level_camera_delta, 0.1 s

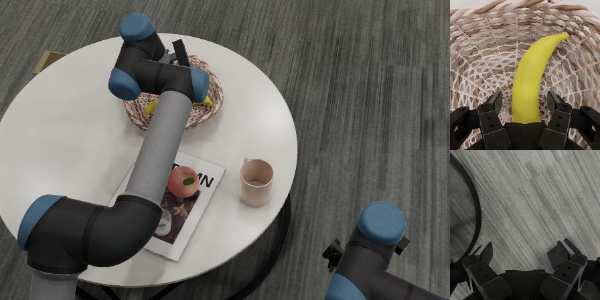R 261 1113 433, 1 100 2, 71 1 -70, 85. L -130 1179 988, 27 96 7, 26 0 -97, 60. Camera 1208, 0 82 57, 100 0 0

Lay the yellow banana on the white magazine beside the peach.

L500499500500500500497
